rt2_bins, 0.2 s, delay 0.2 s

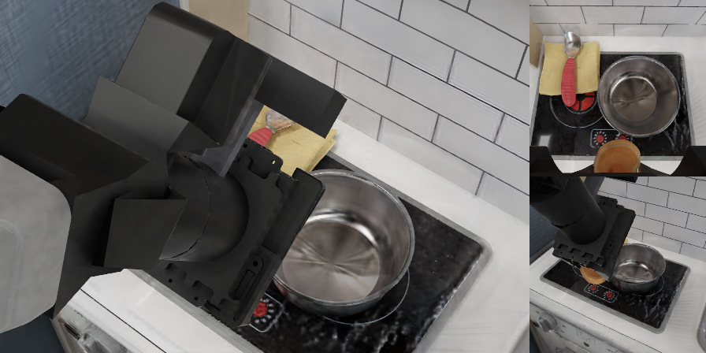R 308 17 83, 56 0 -83, 1 -100 1, 43. Camera 102 -170 596, 46 34 -82, 60 -80 0

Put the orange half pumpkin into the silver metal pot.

0 131 127 129 128 128 128 126
